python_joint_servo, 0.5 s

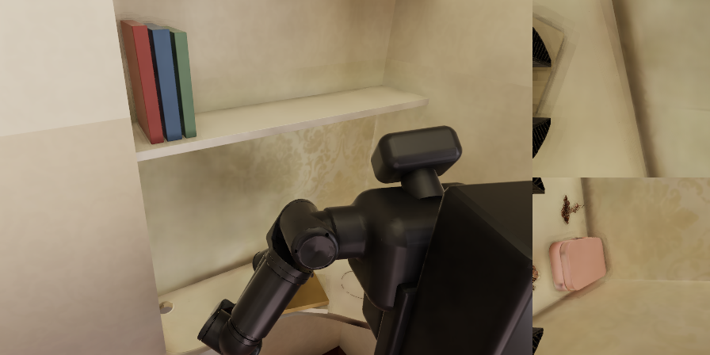R joints 73 -7 -6 -149 -8 -3 5, 262 -225 192, 95 13 -28, 13 -99 -2, 105. L joints 5 33 -20 -127 74 45 67, 394 183 49, 62 7 -78, 11 -99 0, 43. Camera -509 377 914, 87 -12 -48, -14 -99 0
right.servo_j([1.272, -0.118, -0.113, -2.594, -0.145, -0.052, 0.094])
right.gripper.move(0.105)
left.servo_j([0.090, 0.574, -0.351, -2.224, 1.289, 0.790, 1.163])
left.gripper.move(0.043)

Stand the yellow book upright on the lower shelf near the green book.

left.servo_j([0.189, 0.596, -0.345, -2.322, 1.289, 0.771, 1.206])
